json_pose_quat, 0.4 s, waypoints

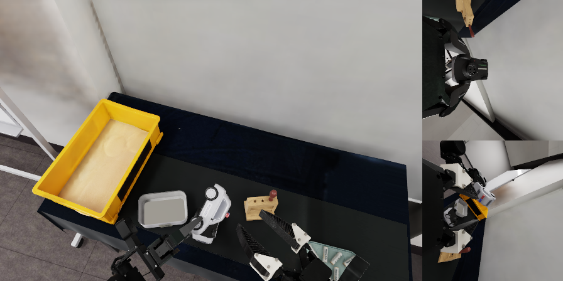R 440 5 299, 51 85 -13, 76 -51 -41, 83. L 409 109 320, 76 -57 31, -39 -1 92, 76. Camera 179 20 1058, 51 17 -84, 31 -95 0
{"right": {"position": [0.440, 0.005, 0.299], "rotation": [0.440, -0.716, -0.226, -0.493], "gripper": 0.083}, "left": {"position": [0.409, 0.109, 0.320], "rotation": [0.676, 0.551, 0.198, 0.447], "gripper": 0.076}}

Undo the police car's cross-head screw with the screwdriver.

{"right": {"position": [0.465, -0.012, 0.284], "rotation": [0.266, -0.723, -0.375, -0.515]}, "left": {"gripper": 0.036}}
